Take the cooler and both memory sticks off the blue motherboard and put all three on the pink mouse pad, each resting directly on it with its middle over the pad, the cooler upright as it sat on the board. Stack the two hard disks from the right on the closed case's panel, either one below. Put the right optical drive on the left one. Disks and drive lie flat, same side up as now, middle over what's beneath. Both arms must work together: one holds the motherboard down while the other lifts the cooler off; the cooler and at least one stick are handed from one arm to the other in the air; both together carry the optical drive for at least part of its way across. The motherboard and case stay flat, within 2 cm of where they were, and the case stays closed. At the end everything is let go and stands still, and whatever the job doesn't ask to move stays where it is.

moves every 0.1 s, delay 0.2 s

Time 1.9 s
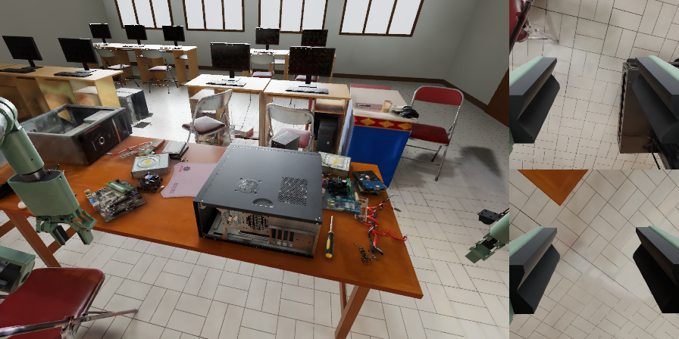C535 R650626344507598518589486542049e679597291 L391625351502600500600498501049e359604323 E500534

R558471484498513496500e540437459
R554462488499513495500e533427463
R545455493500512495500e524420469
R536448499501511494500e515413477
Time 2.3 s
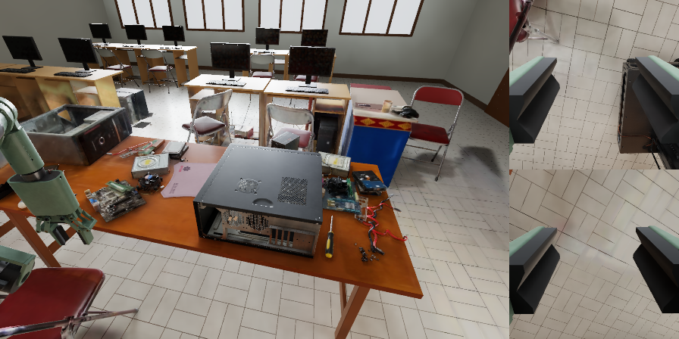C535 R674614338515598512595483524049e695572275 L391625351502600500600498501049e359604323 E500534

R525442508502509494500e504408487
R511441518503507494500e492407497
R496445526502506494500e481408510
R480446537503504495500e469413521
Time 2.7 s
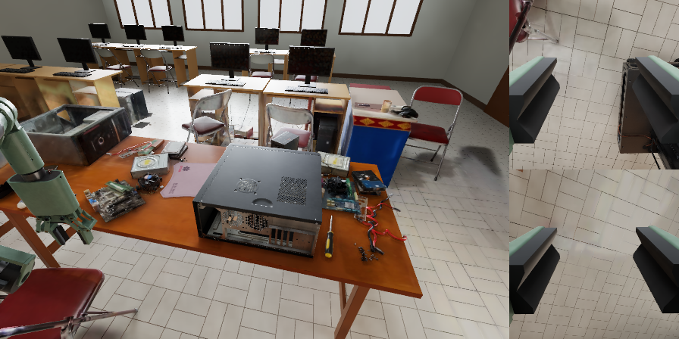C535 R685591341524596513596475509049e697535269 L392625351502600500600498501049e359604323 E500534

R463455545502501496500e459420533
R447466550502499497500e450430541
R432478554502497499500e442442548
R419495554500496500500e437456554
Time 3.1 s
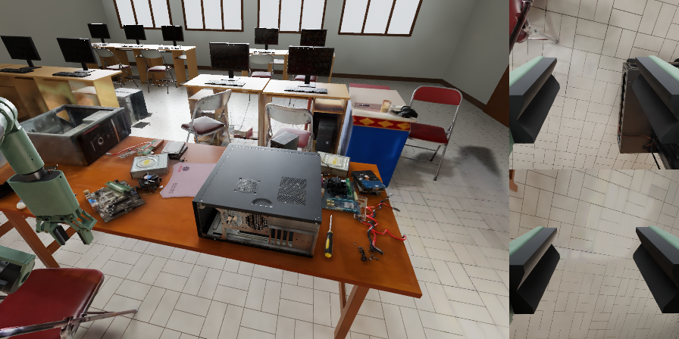C535 R673573357529594516595470504049e685505279 L391625351502600500600498501049e359604323 E500534

R410509551499495502500e432469558
R402523544498494504500e431483558
R397535536497494504500e431495557
R395546526495494505500e430506555
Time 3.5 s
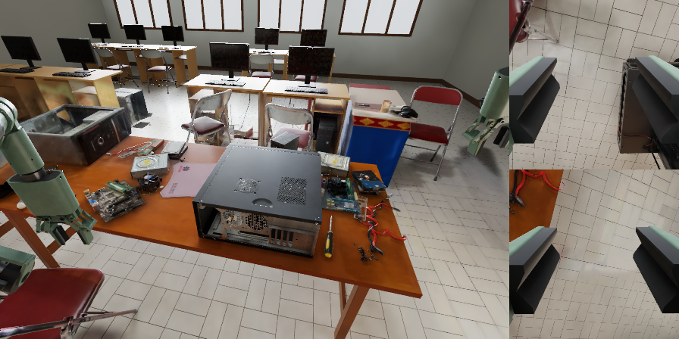C535 R632573382524595518596474510049e655487304 L391625351502600500600498501049e359604323 E500534

R397553515494495507500e434514549
R401555505494495507500e439521542
R407554497494495507500e443525536
R416553490493497507500e450527530
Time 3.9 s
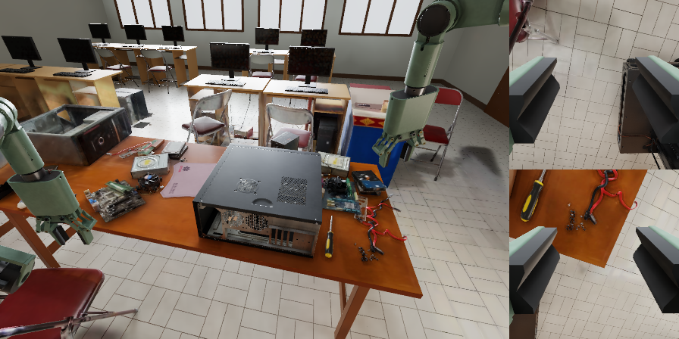C535 R588593390514598512597484519049e628491324 L391625351502600500600498501049e359604323 E500534

R426548485493498507500e456527524
R438541483494498506500e464525518
R452532484495499504500e472521513
R466523488496499503500e480516509
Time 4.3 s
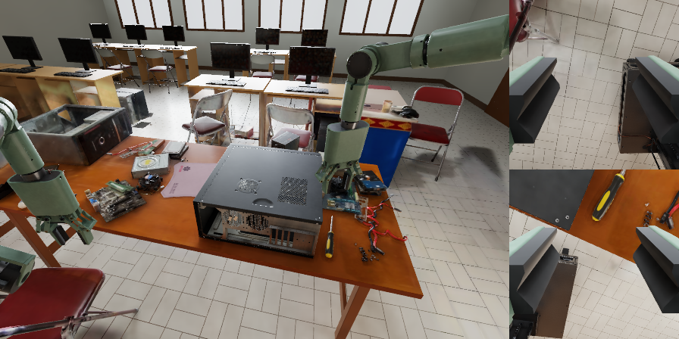C535 R556613385503600503597496523049e609501335 L391625351502600500600498501049e359604323 E500534

R481514493e489509504
R493505497e496503501
R498501500
hold
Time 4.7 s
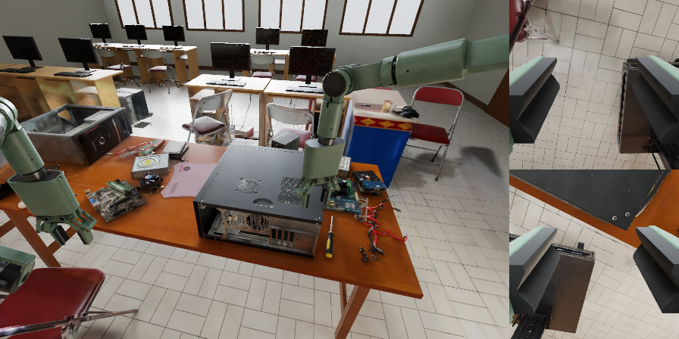C535 R547619381500600499597500524049e603506338 L391625351502600500600498501049e359604323 E500534

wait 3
L504500502500502500500e501498502
L515497507502506499500e503494506
L529492513504512497500e505488511
L543487516505517496500e507481516
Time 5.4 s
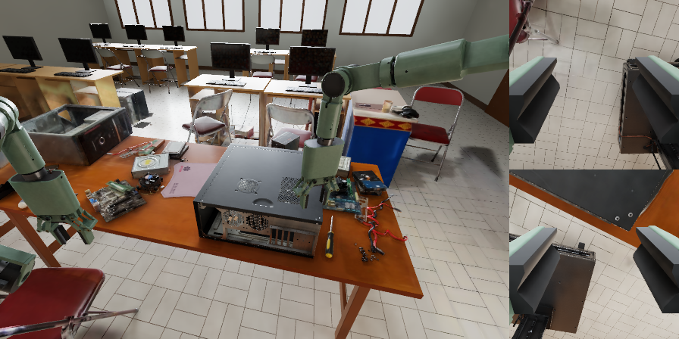C535 R546619381500600500597500524049e602506338 L394624353503600501600497498049e360602325 E500534

L556484518506521496500e510474520
L565482517507525495500e512469522
L571481513507527494500e513465523
L575481507507528495500e514460523
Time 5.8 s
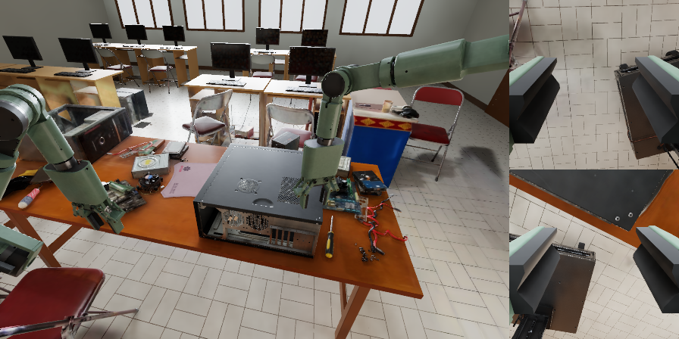C535 R546619381500600500597500524049e602506338 L418618360511599507593492465049e364592332 E500534

L576481502507529495500e515455522
L575483498506529495500e515452520
L571486494506527495500e516450517
L565487492506524495500e515450513
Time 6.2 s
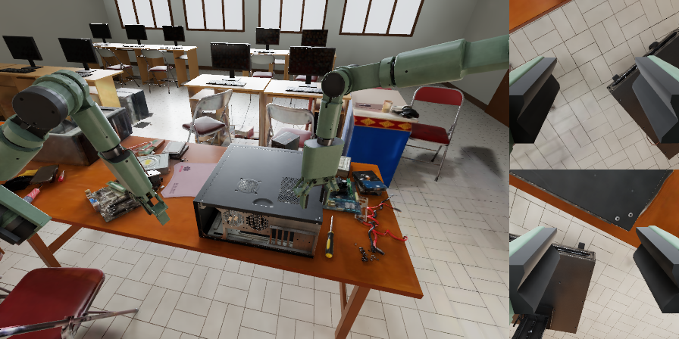C535 R546619381500600500597500524049e602506338 L451611361523597509568490428049e370574341 E500534

L559490492505522495500e515451510
L551492494505520496500e515452507
L544493497505516496500e514454504
L537494500504513496500e512458501
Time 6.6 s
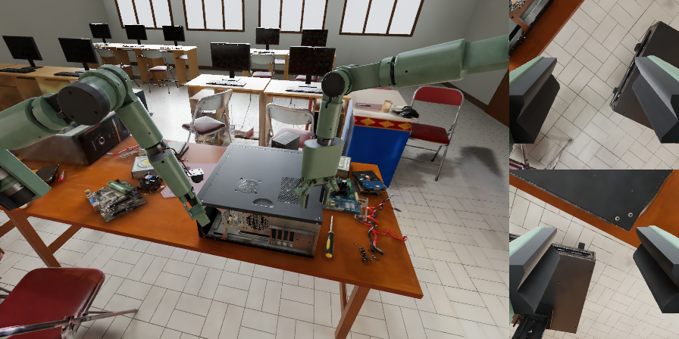C535 R546619381500600500597500524049e602506338 L477607357533594506538493408049e376554346 E500534

L531494504504511496500e511462499
L525495506504509497500e509468498
L519495506504506497500e507475498
L513496505503504498500e504482498
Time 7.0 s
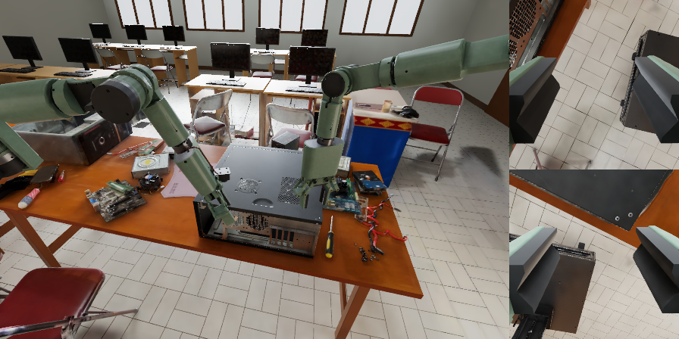C535 R546619381500600500597500524049e602506338 L490605358539592506521497402049e381538346 E500534

L507497504502502499500e503490498
L503499502e500496499
hold
hold
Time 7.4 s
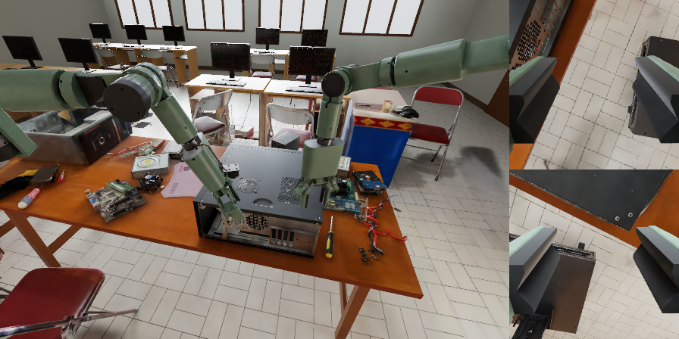C535 R546619381500600500597500524049e602506338 L494604360541591507518499402049e383532346 E500534

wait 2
B505500497
B510501495
B515502494
B518502493
B519503492
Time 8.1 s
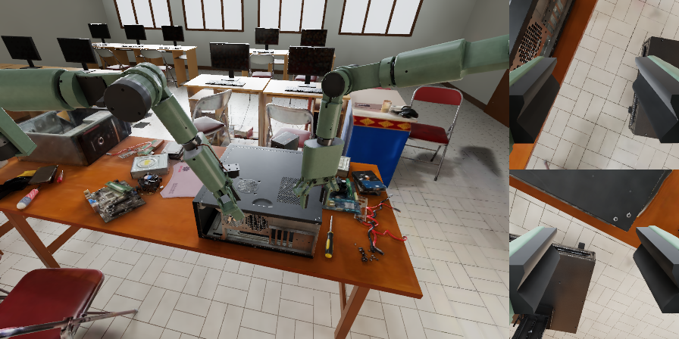C535 R547619382500600500597500524049e603506339 L495604361541591507518500402049e383532347 E500534

B520503492
B520504492
B520504492
B520504492
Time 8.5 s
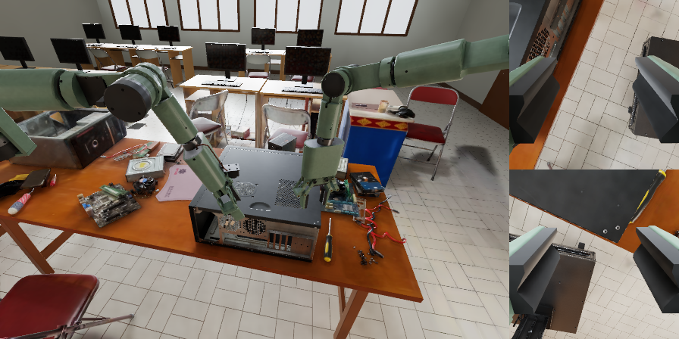C534 R546614384500600500597500524049e602501341 L494599363541591507518500402049e383527349 E500534

B520503492
B519503492
B520503491
B519503491
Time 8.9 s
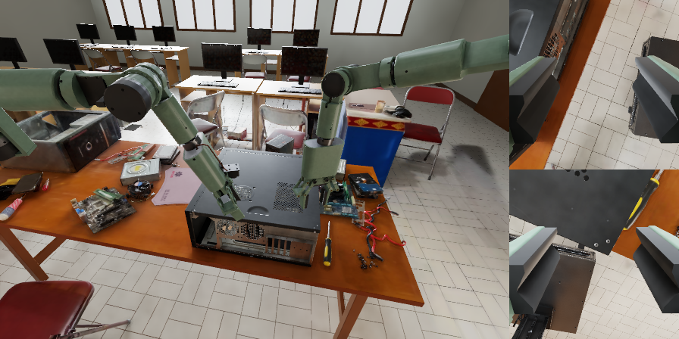C534 R545625384500600500598500521049e600512340 L492610364541591506515500401049e381538353 E500534

B520504491
B520504492
B520504492
B520504492
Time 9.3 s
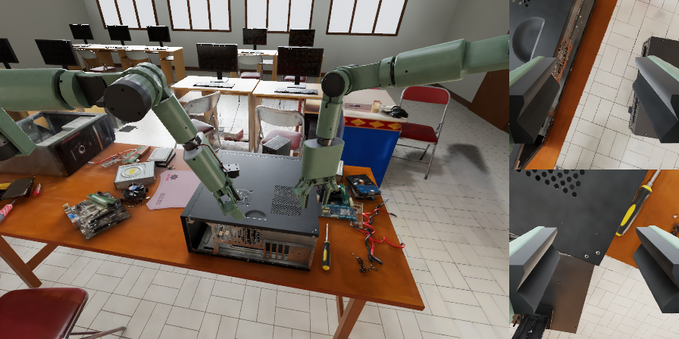C534 R545621384500600500597500524049e601508341 L492606362541591507518500402049e381534348 E500534

B520503492
B520503492
B520503492
B519503491
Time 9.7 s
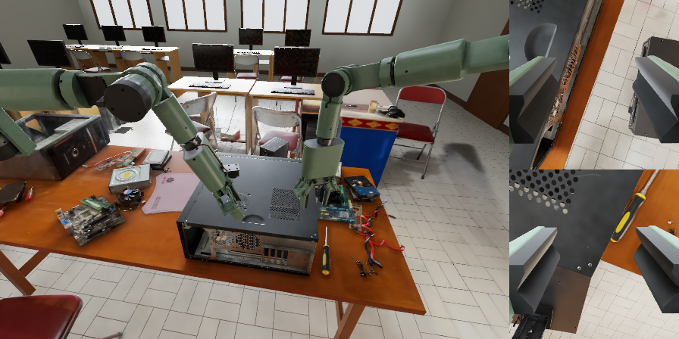C534 R546621381500600500597500525049e603507339 L494605360541591507519500402049e383533345 E500534

B519504491
B519504492
B520504492
B520504492
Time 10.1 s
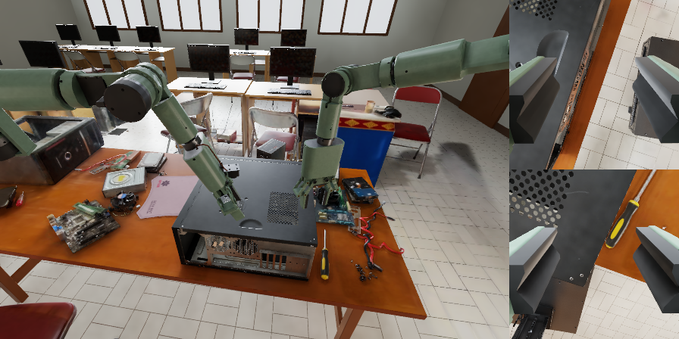C533 R545618386500600500597500524049e600504343 L492602365541591507517500402049e381530351 E500534

B520503492
B520503491
B520503491
B520504491
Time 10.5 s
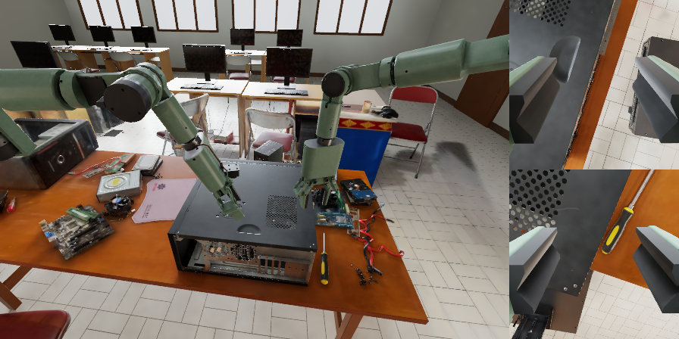C534 R543618383500600500597500524049e599505340 L491603362541591507518500402049e380531348 E500534

B520504491
B519504492
B519504492
B519503492
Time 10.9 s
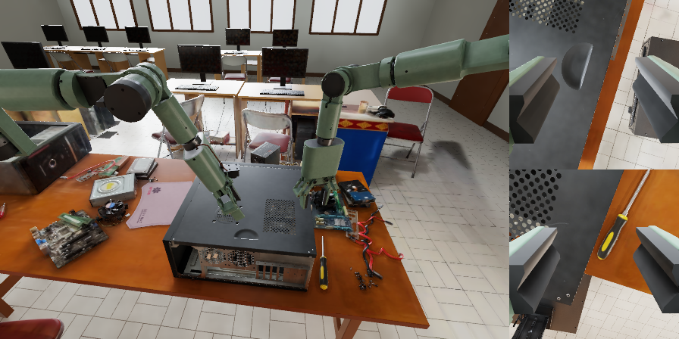C534 R544619384500600500597500525049e601506342 L492604362541591507519500402049e381532347 E500534

B519503492
B520503492
B520503491
B520504491
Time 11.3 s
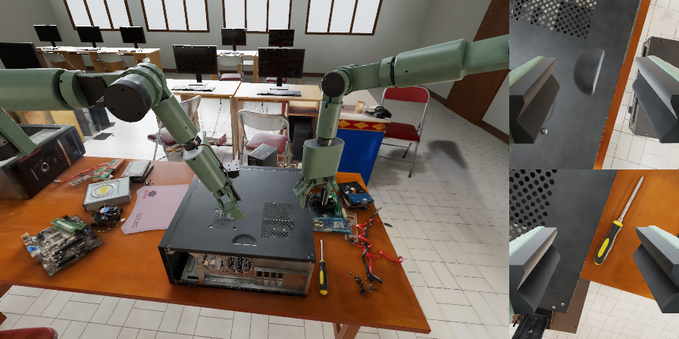C534 R542620380500600500597500524049e598507337 L490605359541591507518500402049e379533344 E500534

B520504492
B520504492
B520503492
B519503492
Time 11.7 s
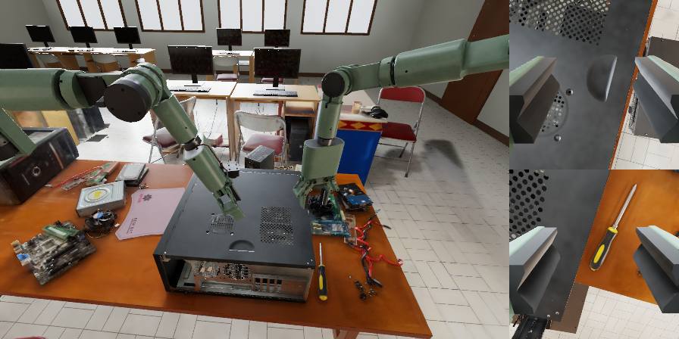C534 R544618384500600500597500524049e600505341 L491602363541591507518500402049e380530349 E500534

B519503491
B519503491
B520503491
B520503492
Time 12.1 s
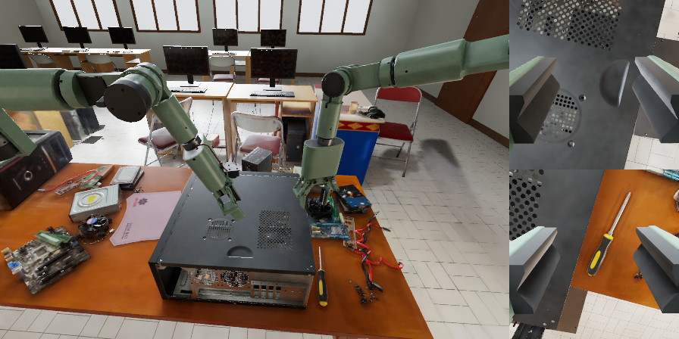C534 R544619383500600500597500523049e600505340 L492603362541591507517500401049e380531350 E500534

B520503492
B520503492
B520503492
B520503491
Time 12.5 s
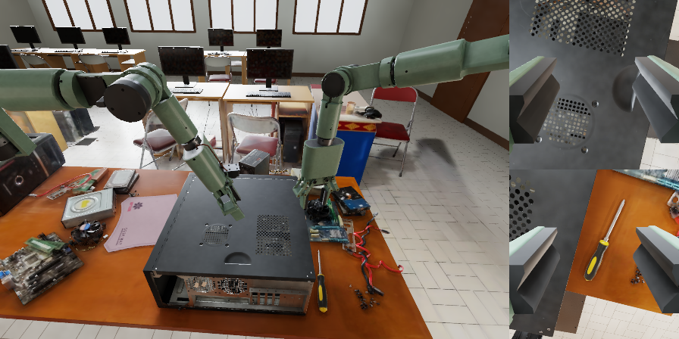C534 R544622383500600500597500525049e601509341 L492607361541591508519500402049e381535345 E500534

B520502492
B520502492
B520502491
B520502492
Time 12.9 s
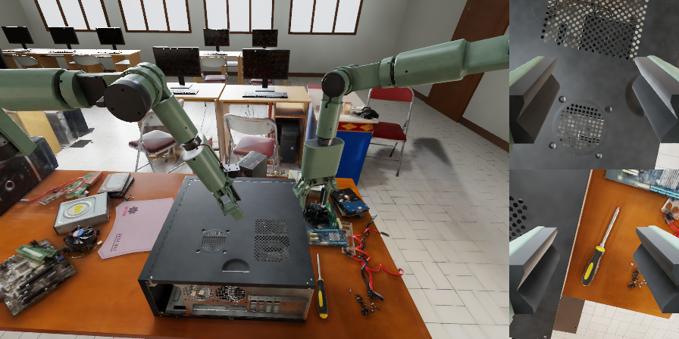C534 R544619384500600500597500525049e600505342 L492603363541591507519500402049e380531348 E500534

B520502492
B519502491
B519502492
B519501492
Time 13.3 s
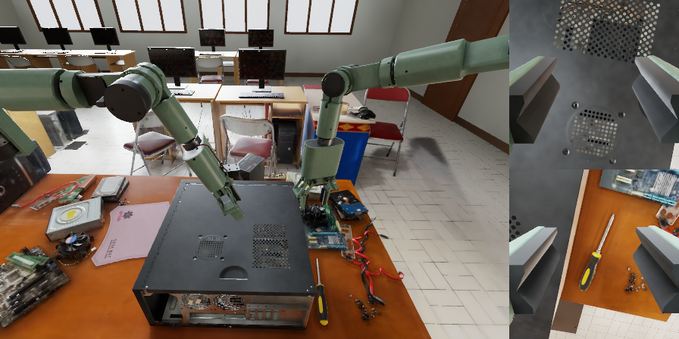C534 R543617383500600500597500523049e598504340 L490602363541591507517500401049e379530350 E500534

B520501491
B520501491
B520502491
B520502492
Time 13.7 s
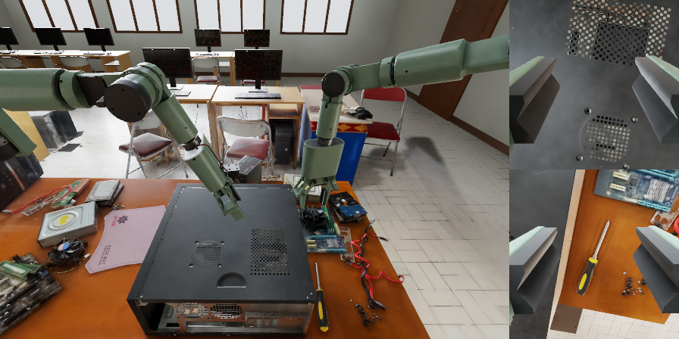C534 R546623379500600500597500523049e602510336 L494608359541591507517500401049e382536346 E500534

B520502492
B520502492
B520501492
B520501492
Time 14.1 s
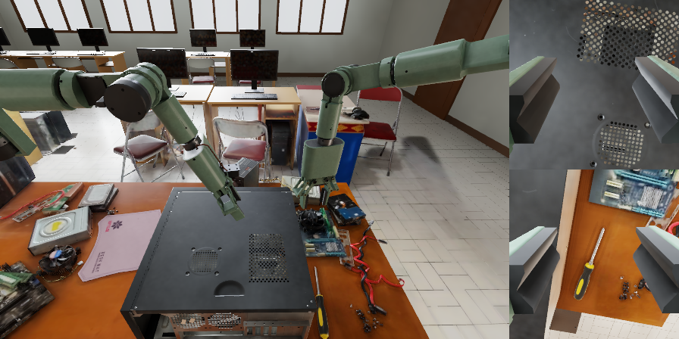C534 R543620382500600500597500525049e599507340 L491605360541591507518500402049e380533346 E500534

B520501491
B520502491
B520502492
B520502492
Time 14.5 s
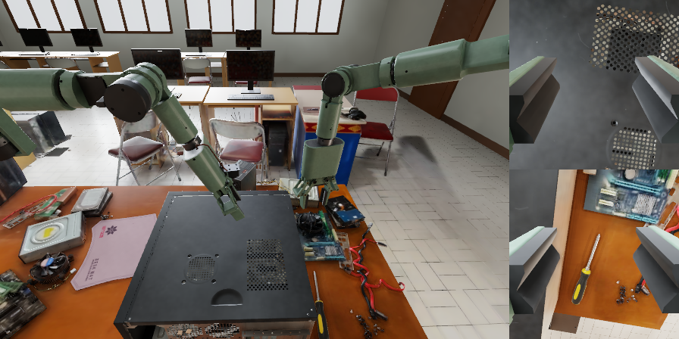C534 R541623386500600500597500524049e597509343 L489607365541591507517500402049e377535351 E500534

B520502492
B520502492
B520501491
B520501491
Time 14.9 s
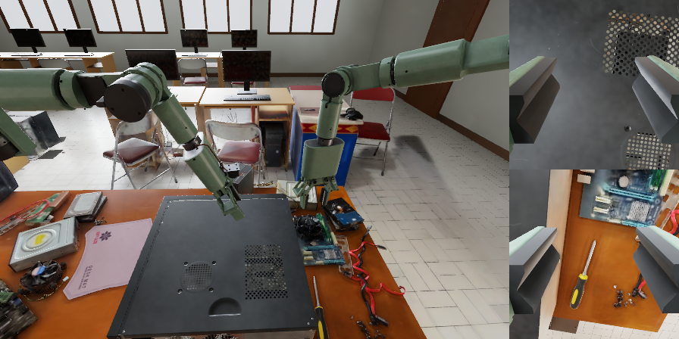C534 R544619383500600500597500523049e600505340 L492603363541591507517500401049e380531350 E500534

B520501492
B520502492
B520502492
B520502492
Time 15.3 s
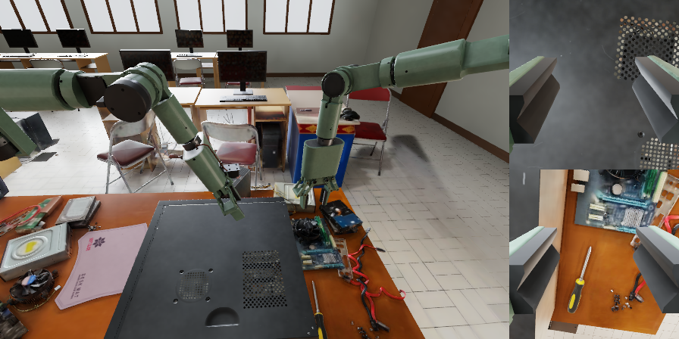C535 R546623382500600500597500523049e601509338 L494607361541591507517500401049e382535348 E500534

B520502492
B520502491
B520502491
B520502491
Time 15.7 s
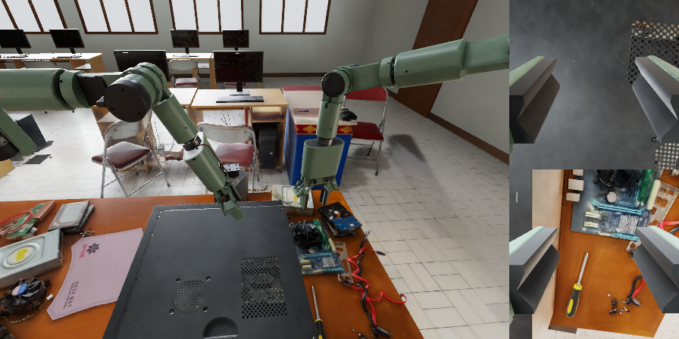C535 R545622381500600500597500524049e601509338 L493607359541591507518500402049e381535345 E500534

B520501492
B520501492
B520501492
B520502492
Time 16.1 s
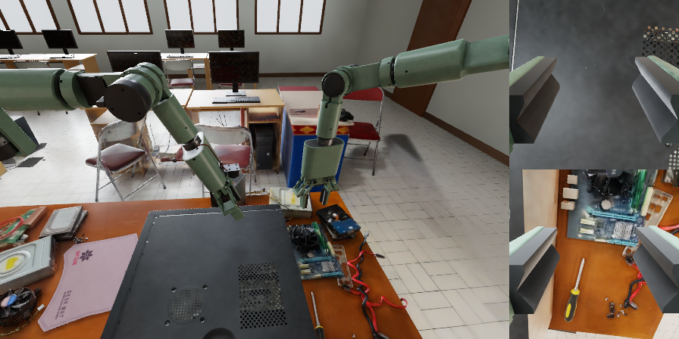C534 R547618384500600500597500524049e603504342 L494602363541591507518500402049e383530348 E500534

B520502491
B520502491
B520502492
B520502492
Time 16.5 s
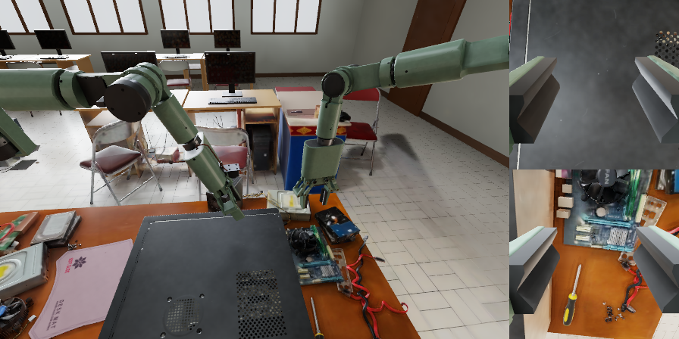C534 R545622383500600500597500524049e601508340 L492606362541591507518500402049e381534347 E500534

B520502492
B520502492
B520502491
B520502491
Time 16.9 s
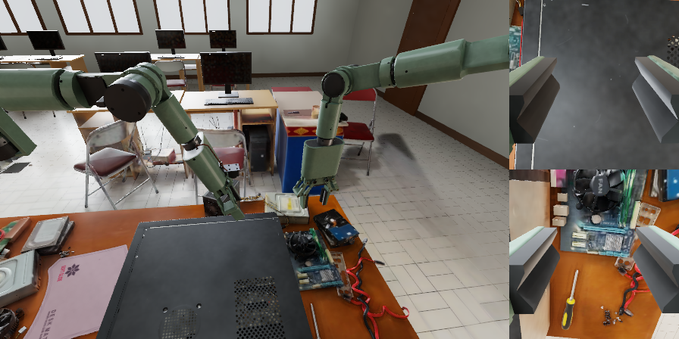C534 R545622383500600500597500524049e601509340 L493607362541591507517500402049e381535348 E500534

B520502491
B520501492
B520501492
B520501492
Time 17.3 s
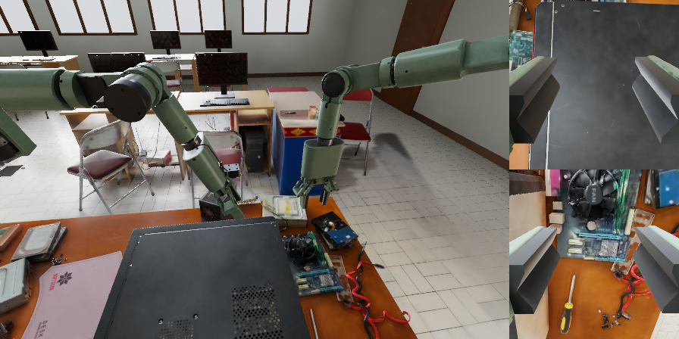C534 R546618383500600500597500524049e602504340 L494602361541591507518500402049e382530348 E500534

B520502492
B520502492
B520502492
B520502491
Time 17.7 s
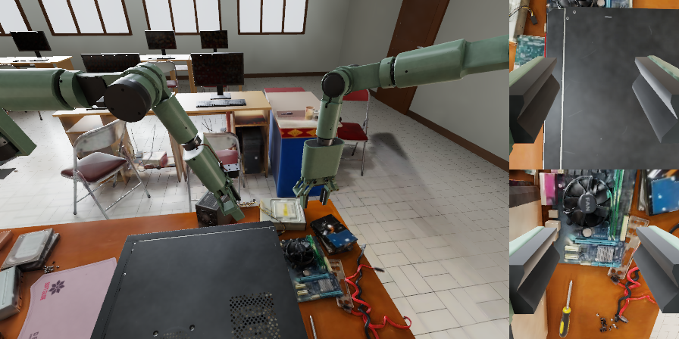C534 R541621384500600500597500523049e597507341 L489605363541591507517500401049e377533350 E500534

B520502491
B520502492
B520502492
B520502492
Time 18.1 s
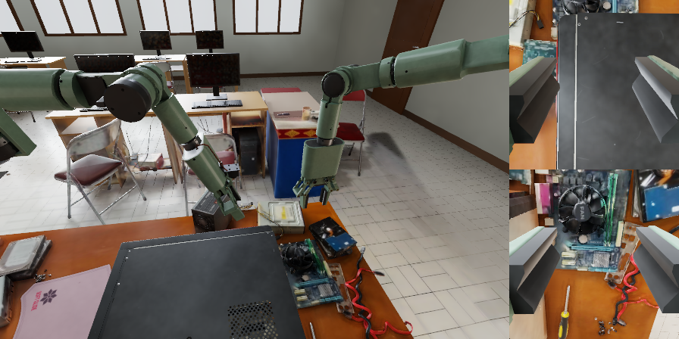C534 R542621383500600500597500524049e598507340 L490605362541591507518500402049e378533348 E500534

B520502492
B520502491
B520502491
B520502491
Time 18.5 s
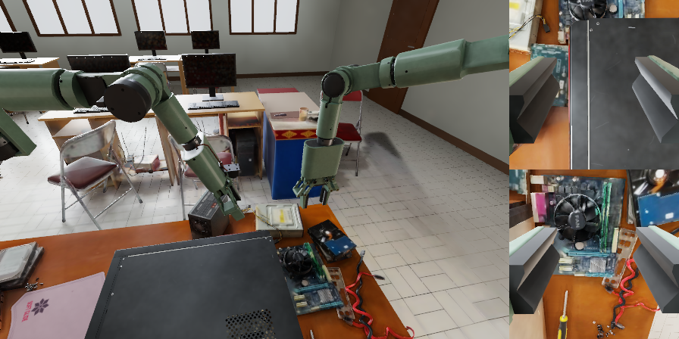C534 R543619383500600500597500524049e599506341 L490604362541591507518500402049e379532348 E500534

B520502492
B520502492
B520502492
B520502492
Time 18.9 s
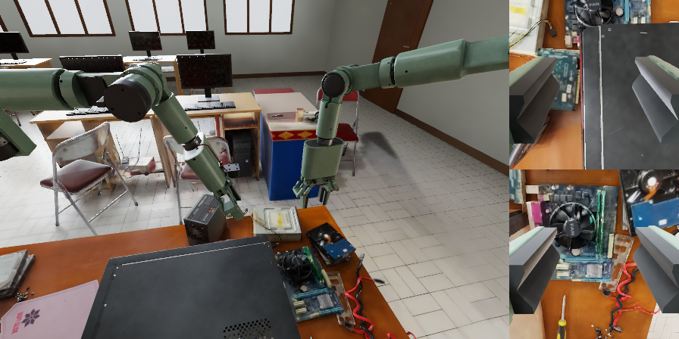C535 R544622381500600500597500522049e599509337 L491607361541591506516500401049e379535349 E500534

B520502491
B520502491
B520502492
B520502492
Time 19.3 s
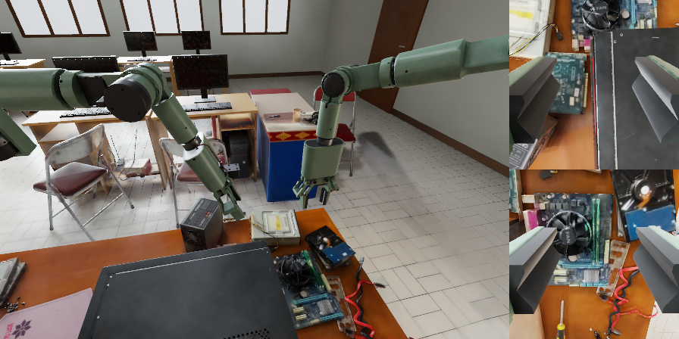C534 R538620385500600500597500524049e594506343 L486604364541591507518500402049e375532350 E500534

B520502492
B515501494
B511500496
B506500497
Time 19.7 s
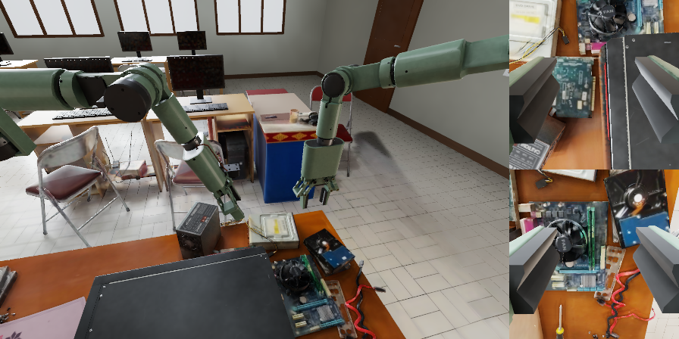C534 R541620382500600500597500523049e596506338 L488604361541591507517500401049e377532348 E500534

hold
hold
hold
hold
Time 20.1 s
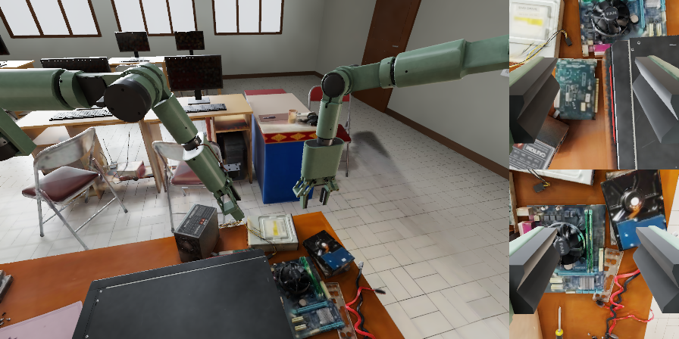C534 R544624384500600500597500524049e600510342 L492608363541591507518500402049e381536349 E502536

E560591
E560591
E522546
E501509
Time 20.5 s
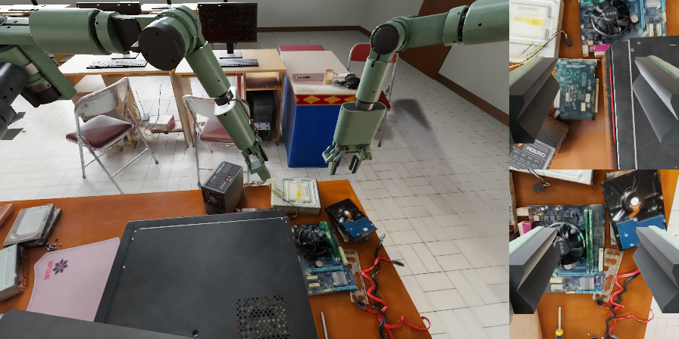C543 R564620372500600500599500512049e614506323 L509604358542591502505500400049e397532358 E509545

hold
hold
R505528493500500512500
R510556486499500524500
R516564483498501527500
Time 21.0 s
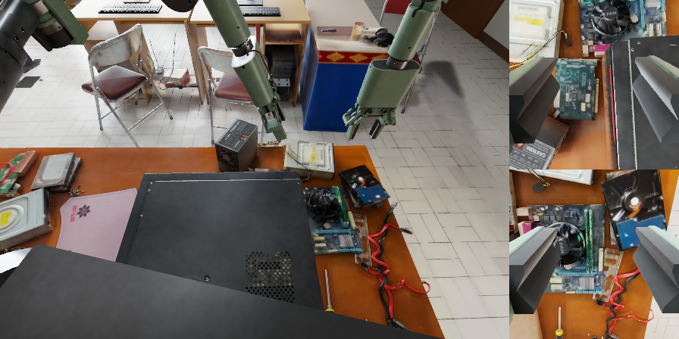C553 R569620367492600501600508505049e625508313 L516600357542591499498500400049e404528366 E512552

R513564483498501526500
R514564483498501526500
R514565483498501527500
R510538490498503515500
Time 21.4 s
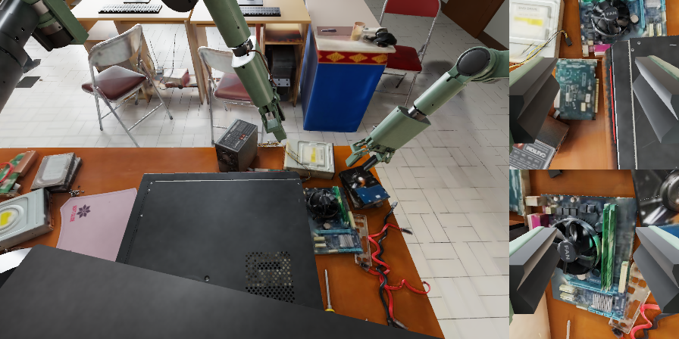C553 R575647359454589498588546507049e652530310 L516600357542591499498500400049e404528366 E512552

R506512495497503503500
R499499501
hold
hold
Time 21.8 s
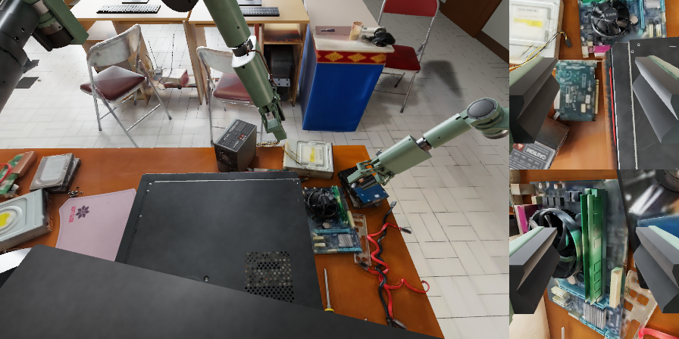C552 R582656358442582498582558503049e665545305 L519599358542591498496500400049e407527369 E512552

hold
R494506499500500500462
R490512499500500500462
R488515498500500500473
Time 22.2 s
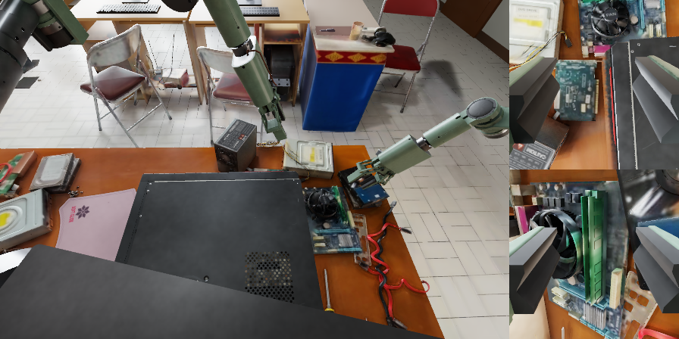C552 R581657358442582498582558503039e664546305 L519599358542591498496500400049e407527369 E512552

R488516498500500500492
R489515498500500500506
R489514498
R491511499
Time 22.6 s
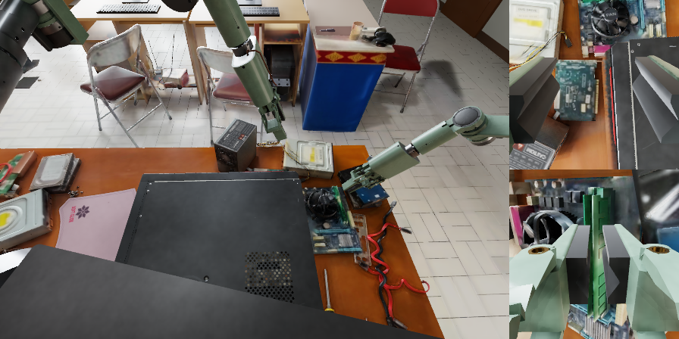C552 R576663357442582498582558503009e661550307 L519599358542591498496500400049e407527369 E512552

R494508500
R496507500
R496506499
R496506500
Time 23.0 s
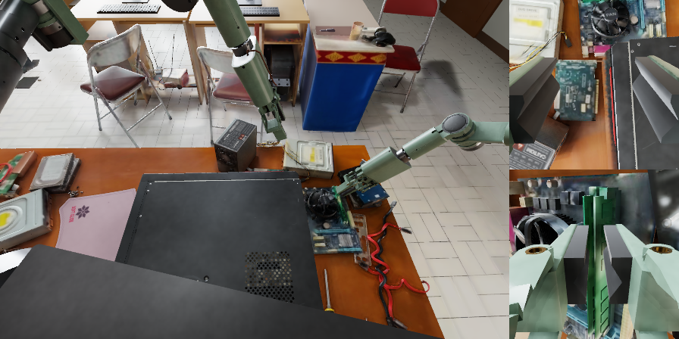C552 R573667357442582498582558503010e659553309 L519599358542591498496500400049e407527369 E512552

R496506500
R498504500
hold
hold
